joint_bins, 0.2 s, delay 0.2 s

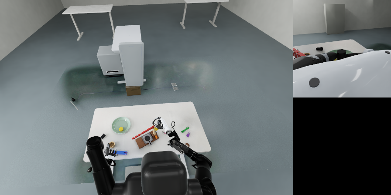R joints 39 -16 39 84 -70 -24 -21, 514 -33 236, 34 94 -1, 94 -34 1, 12, tips -26 120 184, -32 159 204, -38 125 157, -59 130 148, -79 136 140. L joints -106 26 88 -130 -126 -52 -33, 353 350 192, 98 15 8, 6 13 -99, 36, tips 9 113 197, 11 182 203, 23 127 151, 45 133 146, 66 138 140. Camera -45 34 1238, 65 -2 -76, -5 -100 -2

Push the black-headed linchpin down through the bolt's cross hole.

128 128 128 128 128 128 129 52 128 128 128 128 128 128 128 128 128 128 128 128 128 128 128 128 128 128 128 128 128 128 110 128 128 128 128 128 128 128 128 128 128 128 128 128 128 128
